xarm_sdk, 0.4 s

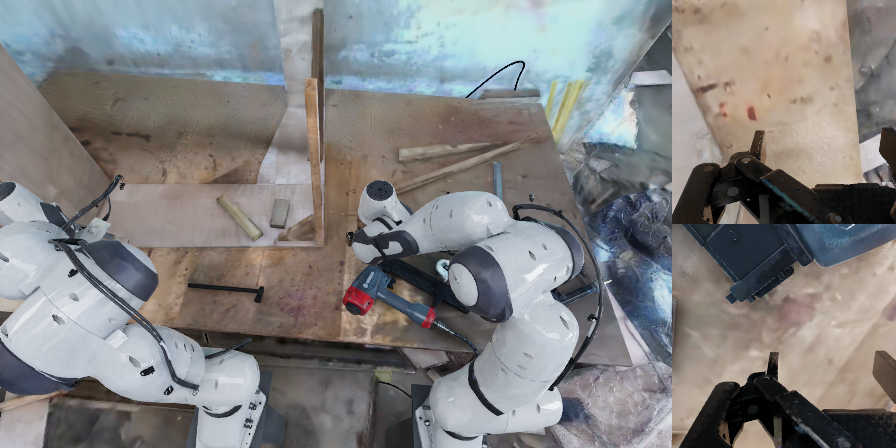R 497 -46 87, 13 4 -99, -45 90 -2, 74. L 274 728 213, -1 0 -100, -98 18 1, 88. Camera -116 17 1141, 54 3 -84, 8 -100 1
right.set_servo_cartesian([496.7, -46.2, 87.3, -178.7, 7.4, -153.4])
right.set_gripper_position(718)
left.set_servo_cartesian([273.6, 727.7, 213.0, 179.7, 0.1, -100.4])
left.set_gripper_position(850)

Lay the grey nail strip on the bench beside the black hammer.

right.set_servo_cartesian([525.0, -103.1, 88.9, -179.2, 8.8, -162.3])
right.set_gripper_position(712)
left.set_servo_cartesian([273.8, 727.9, 213.0, 179.7, 0.1, -100.4])
